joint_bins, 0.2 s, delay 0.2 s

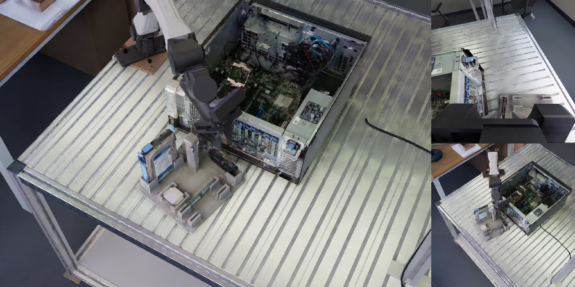R joints -5 122 113 -40 -19 -17, 537 -6 157, 64 27 -72, 34 -94 -5, 34. Camera 1226 -387 1235, -52 27 -81, 47 88 0

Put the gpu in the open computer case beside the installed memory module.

128 128 128 128 128 128 116
